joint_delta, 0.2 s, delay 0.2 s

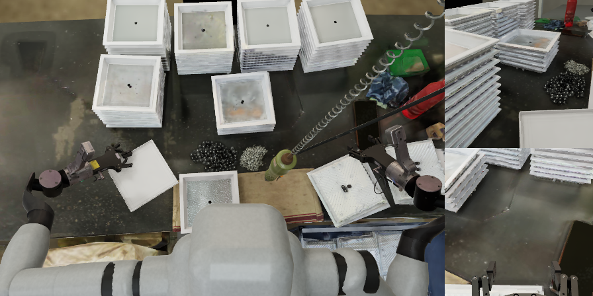R joints -33 35 44 -110 20 35 53, 362 -428 162, 74 33 -59, 39 -92 -2, 71. L joints 4 71 25 -78 -51 -19 -54, 387 328 86, 46 -78 -42, -86 -50 -1, 2. Camera 45 30 1207, 30 -2 -96, -4 -100 0

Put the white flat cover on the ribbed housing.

L536557481412472525545498
